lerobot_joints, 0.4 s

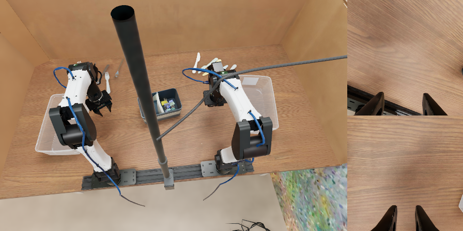R joints 5 79 66 -68 0 5, 268 -232 164, 16 0 -99, 0 -100 0, 19. L joints 5 100 87 -86 3 -27, 280 267 161, -18 -6 -98, 52 -85 -4, 38. Camera -188 -23 965, 46 -2 -89, -9 -100 -2
{"right_j1.pos": 5.1, "right_j2.pos": 79.1, "right_j3.pos": 66.4, "right_j4.pos": -67.8, "right_j5.pos": 0.5, "right_j6.pos": 4.7, "right_grip.pos": 21, "left_j1.pos": 5.1, "left_j2.pos": 100.0, "left_j3.pos": 87.1, "left_j4.pos": -86.0, "left_j5.pos": 2.6, "left_j6.pos": -26.9, "left_grip.pos": 41}

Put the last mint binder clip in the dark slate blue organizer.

{"right_j1.pos": 5.1, "right_j2.pos": 79.1, "right_j3.pos": 66.4, "right_j4.pos": -67.8, "right_j5.pos": 0.5, "right_j6.pos": 4.7, "right_grip.pos": 21, "left_j1.pos": 20.2, "left_j2.pos": 98.9, "left_j3.pos": 84.6, "left_j4.pos": -86.4, "left_j5.pos": 4.0, "left_j6.pos": -13.0, "left_grip.pos": 47}
